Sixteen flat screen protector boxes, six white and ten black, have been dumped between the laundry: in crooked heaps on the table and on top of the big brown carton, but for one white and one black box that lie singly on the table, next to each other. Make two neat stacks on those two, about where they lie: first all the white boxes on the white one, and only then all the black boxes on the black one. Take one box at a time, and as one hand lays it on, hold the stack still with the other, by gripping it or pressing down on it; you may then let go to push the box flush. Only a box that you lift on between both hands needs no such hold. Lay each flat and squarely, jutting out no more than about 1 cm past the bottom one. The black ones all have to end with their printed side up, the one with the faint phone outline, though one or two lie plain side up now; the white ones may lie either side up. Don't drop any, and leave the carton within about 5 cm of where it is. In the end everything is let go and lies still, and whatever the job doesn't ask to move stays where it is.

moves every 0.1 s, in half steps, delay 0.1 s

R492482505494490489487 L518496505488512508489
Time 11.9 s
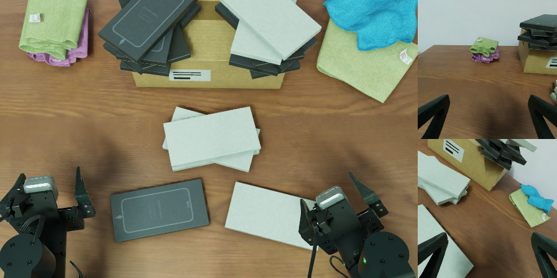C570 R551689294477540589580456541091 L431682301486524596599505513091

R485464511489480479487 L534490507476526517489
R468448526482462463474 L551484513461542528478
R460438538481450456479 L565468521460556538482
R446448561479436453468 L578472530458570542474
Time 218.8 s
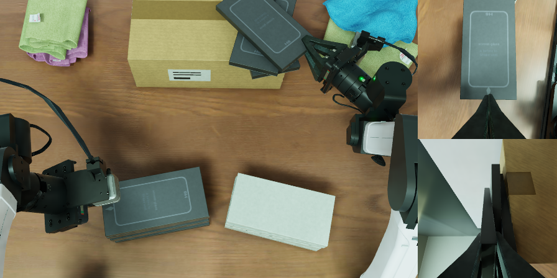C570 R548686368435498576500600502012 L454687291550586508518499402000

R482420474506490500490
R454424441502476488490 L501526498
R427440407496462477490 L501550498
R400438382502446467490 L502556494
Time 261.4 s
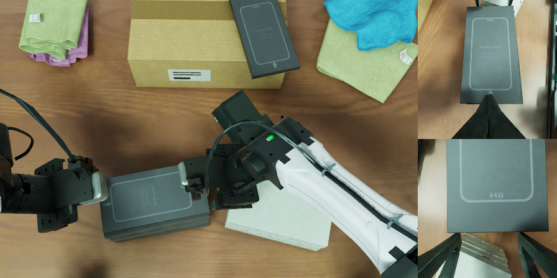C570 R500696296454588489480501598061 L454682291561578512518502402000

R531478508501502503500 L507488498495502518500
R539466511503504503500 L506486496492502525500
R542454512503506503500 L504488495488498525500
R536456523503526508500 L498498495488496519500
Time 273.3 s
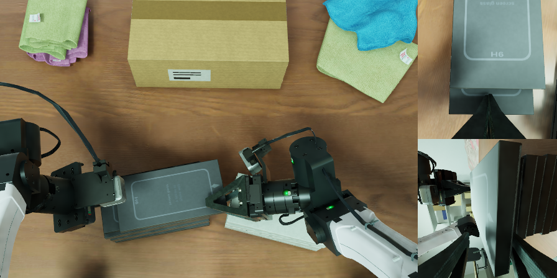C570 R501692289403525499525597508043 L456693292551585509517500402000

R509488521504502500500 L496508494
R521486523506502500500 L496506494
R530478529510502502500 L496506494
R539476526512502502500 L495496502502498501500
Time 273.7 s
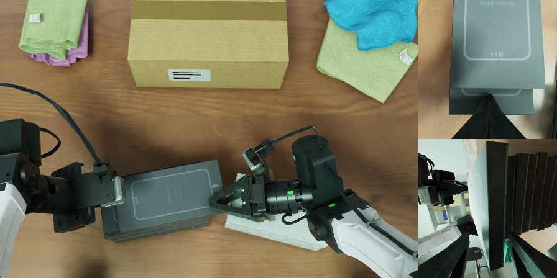C570 R503692289404526498526596505043 L456693292551585509517500401000

R544478524512500502500 L491486512
R549482523514500503500 L492466510
R548488525516498504500 L492448510
R541488527534484496500 L492430514508500501500
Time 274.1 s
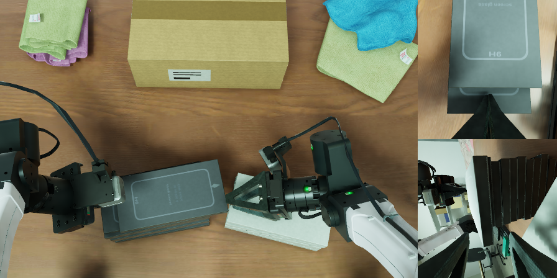C570 R511692290404527499527596499043 L456692291552585507518497402000

R534490528549470489500 L491418522512500502500
R516490530578452487500 L493428523514500503500
R501494530595440487500 L494440521514500503500
R500506528596438484506 L495460518510500502500
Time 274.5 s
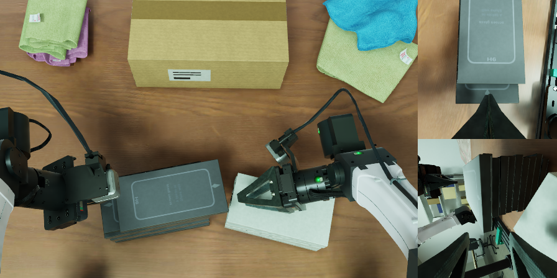C570 R515690291406533488531594512043 L455683291552585506517496402000

R501512524589440481506 L496470516510500502500
R503516520584442477506 L496476516510500502500
R505518521578440475500 L494478515510500502500
R505520521575440471505 L496478516510500502500
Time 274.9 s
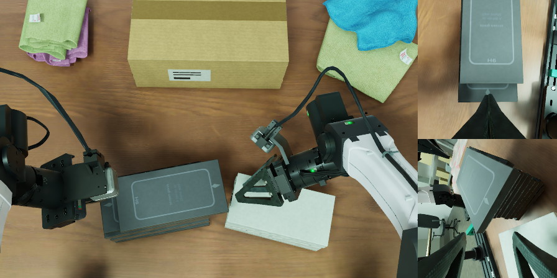C570 R514689294414547479528577557051 L455682291552585506517497402000

R507522522574440469500 L496478516510500502500
R509516521574442469505 L496484511508498501500
R511508521574442469500 L498490506
R508510523571444467505 L499494502
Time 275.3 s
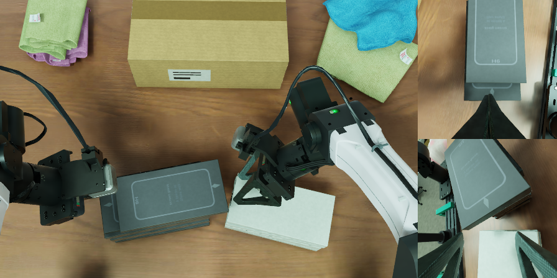C570 R513690296428565476514548587057 L455680293552585509517499402000

R503510525568446468500 L499496502
R500512523566446468500
R495512524566446468500
R500506523551462475500
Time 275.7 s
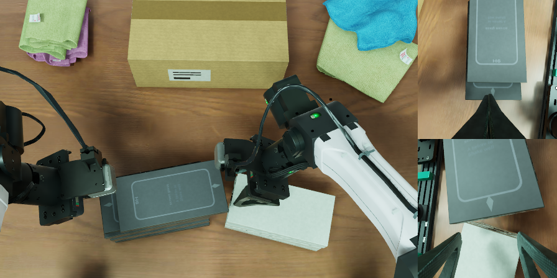C570 R511693296444580481491517598060 L455679293551585510518501402000

R508498523532480483500
R513494522519494490500
R508492518513496494500
R504492517510498495500
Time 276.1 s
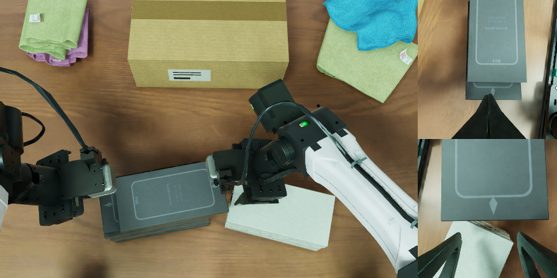C570 R511694297452586486480504598060 L455679293551585510518501402000

R503492514508498497500
R502492511505500498500
R502494507
R501498503
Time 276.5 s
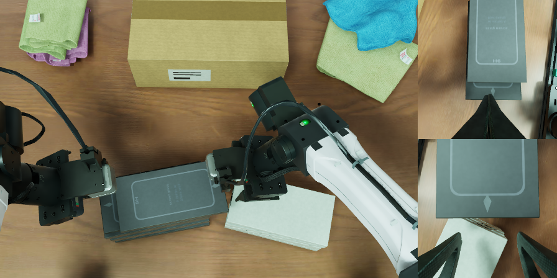C570 R511693299453588489479501598060 L455679293551585510518501402000

hold
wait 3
R490498498498504499500
R480498497498508499500
R465502497496508499500
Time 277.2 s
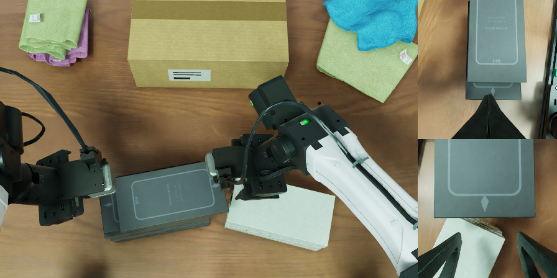C570 R511693299453588490479500598060 L455679293551585510518501402000

R461504502496506499500
R464508505496506499500
R469514503494506498500
R475514499493504497500
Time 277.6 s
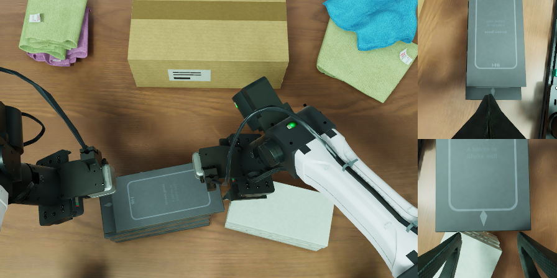C570 R506692299453588491480499598060 L455679293551585510518501402000

R475510497494502498500
R480510497
R480510497
R478510496
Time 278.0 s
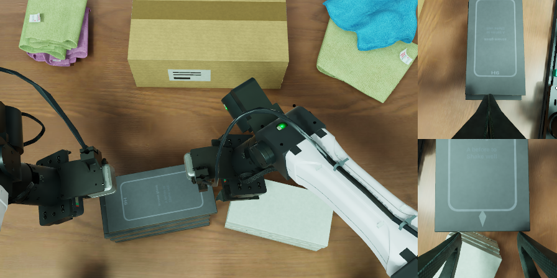C570 R503691299453588491480500598060 L455679293551585510518501402000

R479510498
R485512499
R492514499
R494514500
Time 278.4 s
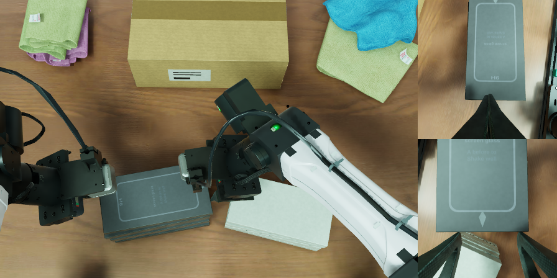C570 R501691298453588491480500598060 L455679293551585510518501402000

R494514500
R494514500
R494512500
R496508499
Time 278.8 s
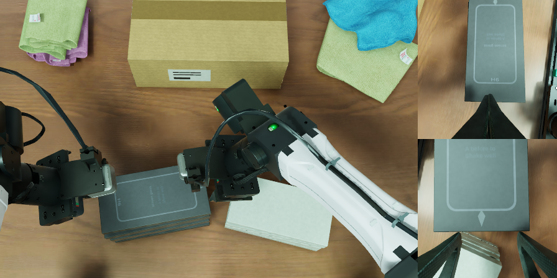C570 R500692298453588490480501598060 L455679293551585510518501402000

hold
hold
hold
R516488504501500503500 L486500509500496500500
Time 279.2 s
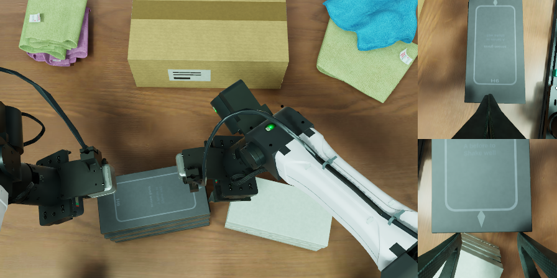C570 R500693298454588489481502598060 L455679293551585510518501402000

R533474509 L473500520501490498500
R545458511503500503500 L458500531503486497514
R551444518506500507500 L450498536508488497507
R567432539512506513500 L442494540511488498535
